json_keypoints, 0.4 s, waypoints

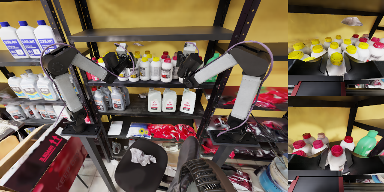R 369 -205 155, 93 -30 20, -31 -95 -1, 63. L 396 153 155, 90 -37 25, -38 -93 0, 58. Camera -416 -8 443, 80 9 -59, 9 -100 -3
{"right": {"points": [256.7, -168.2, 130.8, 381.3, -165.4, 154.9, 355.8, -244.0, 154.2]}, "left": {"points": [288.0, 196.7, 125.4, 380.8, 116.8, 155.2, 410.2, 188.6, 155.3]}}

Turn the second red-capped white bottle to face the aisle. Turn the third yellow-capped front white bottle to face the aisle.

{"right": {"points": [255.6, -180.7, 134.2, 379.2, -156.7, 158.5, 363.4, -245.6, 158.6]}, "left": {"points": [278.9, 191.0, 130.1, 377.5, 114.9, 160.2, 403.2, 200.9, 159.6]}}
